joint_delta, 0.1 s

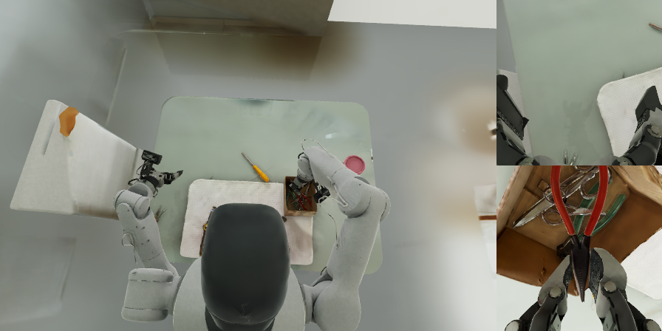R joints -153 73 112 -75 -138 17 -48, 431 -213 95, -18 8 -98, -66 73 17, 18. L joints 82 -86 -117 -118 60 -34 -70, 461 340 220, 80 -23 -56, -27 -96 2, 121. Camera 65 -16 1336, 35 2 -94, 6 -100 0

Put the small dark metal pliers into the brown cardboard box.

R466506496522492500516482
